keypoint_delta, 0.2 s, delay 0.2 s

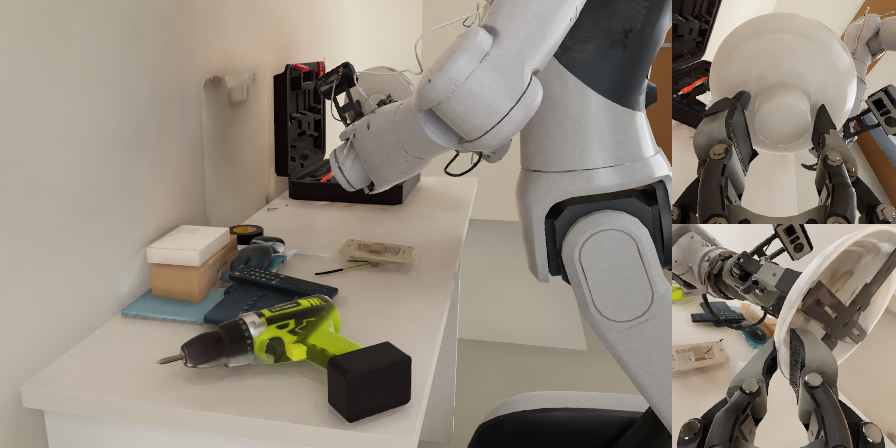R 137 175 1305, -72 -25 -65, -55 -36 75, 9. L 75 147 1278, 11 -20 97, 84 -50 -20, 46. Camera 388, 0 28 96, 100 1 0

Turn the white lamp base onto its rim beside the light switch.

R501499499517511478485490521 L499500499461524510538478492
